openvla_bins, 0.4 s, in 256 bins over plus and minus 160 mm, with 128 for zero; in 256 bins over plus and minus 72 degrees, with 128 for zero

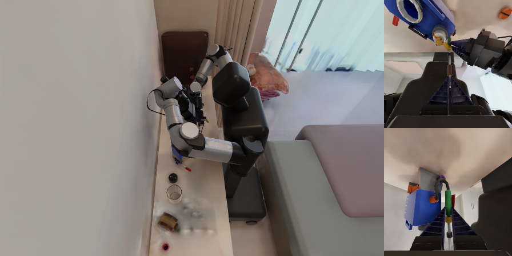R 40 42 1237, 7 100 -1, 100 -7 4, 16. L 37 -39 1119, 50 51 70, -5 -79 61, 7. Camera 1118, 0 -61 -79

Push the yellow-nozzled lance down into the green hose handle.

128 128 128 128 128 128 0 128 132 132 128 128 128 0
